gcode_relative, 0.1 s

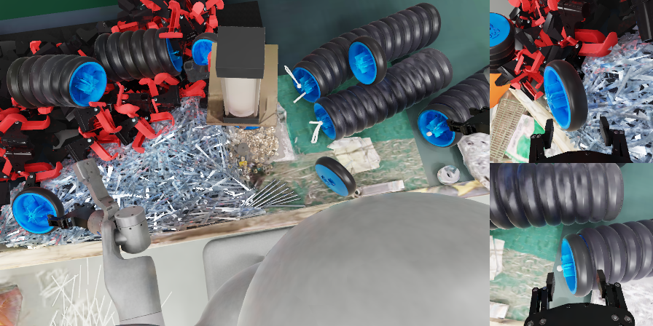R 347 -510 183, 55 2 -84, 27 -95 15, 55. L 290 496 107, 34 80 -50, 41 -60 -68, 61. Camera 115 74 944, 26 -4 -96, -17 -99 0

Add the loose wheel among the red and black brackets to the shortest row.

T1 G91 G1 X0.0 Y0.0 Z0.0 A0.0 B0.0 C0.0 S55.9
T2 G91 G1 X0.7 Y1.2 Z-1.0 A0.0 B0.0 C0.0 S61.4
